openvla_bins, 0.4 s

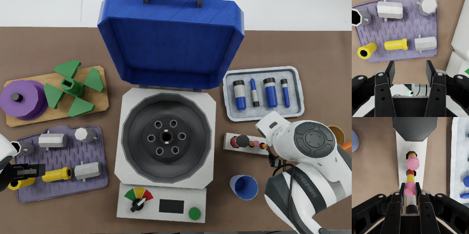R 318 98 757, 16 17 97, 13 -98 15, 21. L -361 133 558, -2 16 99, 100 -7 4, 51. Camera 851, 2 -16 -99

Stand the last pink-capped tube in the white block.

128 128 129 128 128 128 0 128 128 128 128 128 128 148
